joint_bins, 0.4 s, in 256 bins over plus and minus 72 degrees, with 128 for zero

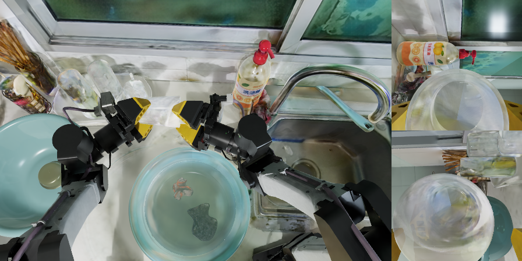R joints 13 93 35 55 -36 89, 389 -41 198, 66 75 -4, -4 -1 -100, 92. L joints -8 108 54 53 60 -91, 428 28 206, 39 -92 -1, 3 0 100, 66. Camera 140 0 754, 35 -12 -93, -29 -96 1

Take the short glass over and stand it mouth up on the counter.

129 130 131 128 130 128 254 128 128 128 128 128 128 66
